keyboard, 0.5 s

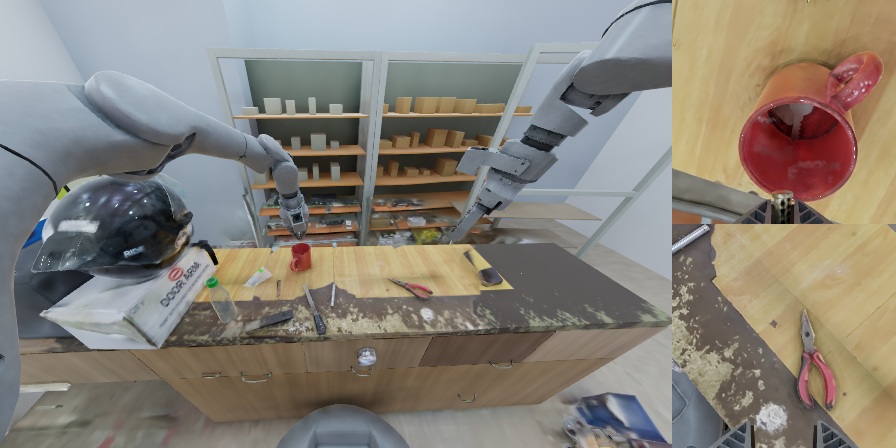R 325 302 426, -20 97 17, 64 0 77, 32. L -150 479 652, -1 95 32, -94 10 -33, 8. Base. Camera 636, 0 54 84, 100 0 0

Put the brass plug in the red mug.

R> z2 L> d1 f27 x8
